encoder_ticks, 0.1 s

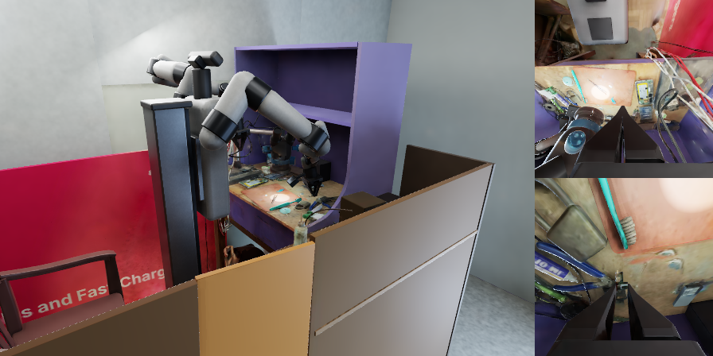R joints -50 25 -69 -83 -53 -13 -65, 480 -38 36, 21 -5 -98, 34 94 3, 17. L joints -71 97 -74 -144 -44 -46 -54, 244 196 231, 12 -1 -99, 4 100 0, 0. Camera -506 -1025 613, 56 76 -34, 81 -59 0
1481,2328,1266,1101,1449,1895,1306,17,1243,3149,1202,414,1543,1526,1431,0

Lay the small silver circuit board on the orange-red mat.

1474,2331,1264,1093,1445,1895,1307,0,1243,3149,1202,414,1543,1526,1431,0
